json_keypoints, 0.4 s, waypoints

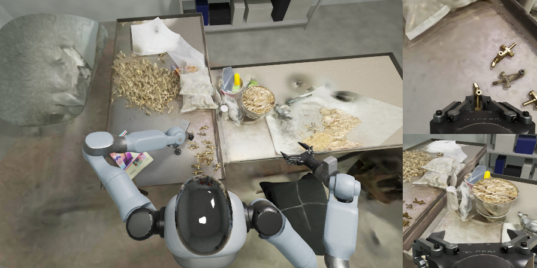R 305 -441 260, 75 33 -58, 41 -91 1, 103. L 496 55 15, 37 -22 -90, -51 -86 0, 13. Camera 17 -1 1219, 37 -1 -93, -5 -100 -1
{"right": {"points": [215.0, -480.3, 329.3, 279.4, -384.6, 259.4, 329.7, -497.1, 260.4]}, "left": {"points": [451.9, 80.8, 123.9, 487.6, 40.7, 15.4, 504.2, 68.7, 15.4]}}

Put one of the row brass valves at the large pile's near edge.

{"left": {"points": [452.6, 81.6, 123.9, 491.9, 47.5, 15.3, 502.1, 64.7, 15.4]}}
